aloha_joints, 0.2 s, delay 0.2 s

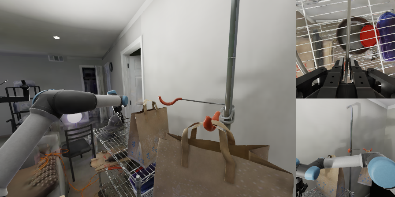R joints -143 -44 52 -106 -104 46, 609 561 179, 24 -11 -96, -17 -98 7, 9. Camera 198 -420 554, 58 80 -16, 80 -59 -3
[-2.489, -0.760, 0.915, -1.855, -1.807, 0.797, 0.11]

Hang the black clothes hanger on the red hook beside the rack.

[-2.452, -0.908, 0.904, -1.714, -1.977, 0.733, 0.00]
